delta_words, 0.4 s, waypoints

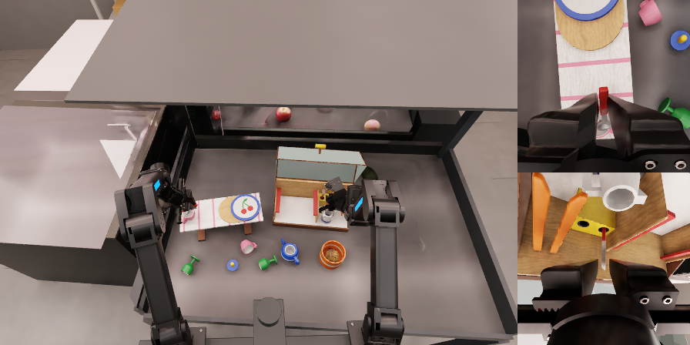R 263 1071 621, -31 63 71, -92 1 -40, 15. L -261 980 531, 40 91 13, 7 11 -99, 8. Camera 1219, -2 82 57, 100 2 0

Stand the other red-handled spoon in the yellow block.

R left 9 up 7 near 10 tipnear 4 tipleft 1 open 12 L right 37 up 20 near 16 tipaway 16 cw 13 tipright 2 close 8
